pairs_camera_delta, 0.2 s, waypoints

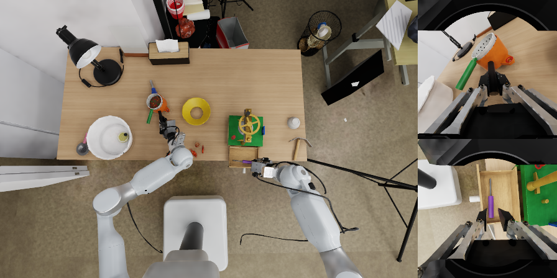R 225 126 1044, -33 -6 94, 14 -99 -1, 27. L -260 -119 1108, -48 -71 52, 84 -18 52, 16. Camera 1127, 0 -13 -99

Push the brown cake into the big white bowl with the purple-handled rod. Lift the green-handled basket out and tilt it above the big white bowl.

R: position x=+0 y=+0 z=+0 rotation rx=+0.1 ry=+0.0 rz=+0.0 grip=-1 | L: position x=-1 y=+6 z=+11 rotation rx=-1.4 ry=+0.0 rz=+0.1 grip=-16
